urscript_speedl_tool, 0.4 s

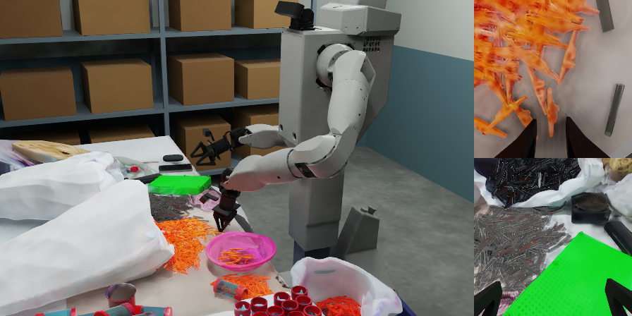R -174 741 2016, -88 37 -31, -34 -2 94, 89. L -55 881 1667, -19 98 8, 45 1 89, 26. Camera 897, 0 34 94, 100 0 0

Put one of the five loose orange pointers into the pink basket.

speedl(in_tool([0.000, 0.000, 0.000, 0.00, 0.00, 0.00]), a=5) # right
rq_move(2) # right
speedl(in_tool([-0.001, -0.002, 0.004, 0.00, -0.01, -0.01]), a=5) # left
rq_move(255) # left
